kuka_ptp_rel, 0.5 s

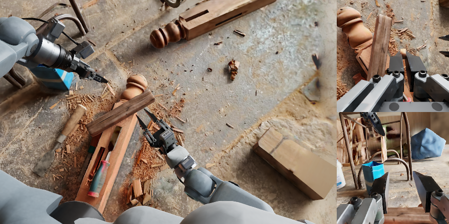R joints -43 75 -53 75 24 29 15, 362 260 283, 55 83 6, 84 -55 -5, 33. L joints -62 -13 128 -81 -80 30 52, 417 401 344, 15 -57 -81, -46 -76 45, 5. Camera 89 81 1199, 32 10 -94, 30 -95 0

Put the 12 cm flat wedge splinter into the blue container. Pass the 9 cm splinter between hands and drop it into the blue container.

R: PTP_REL {A1 -4.24, A2 -6.80, A3 2.61, A4 6.78, A5 -3.04, A6 0.38, A7 4.48}
R: GRIP(69.7)
L: PTP_REL {A1 1.62, A2 0.22, A3 0.25, A4 6.46, A5 -0.28, A6 -0.76, A7 -2.37}
L: GRIP(0.0)
